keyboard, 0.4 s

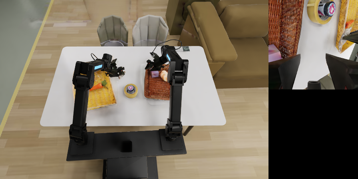R 110 881 641, -62 79 4, -78 -61 -14, 52. L -100 929 624, 55 81 19, -83 55 10, 47. Camera 1052, 0 88 47, 100 0 0

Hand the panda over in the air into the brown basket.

R> a20 r3 w1 k9 e6 j10 L> d48 r7 s8 i1 e7 l8 x45
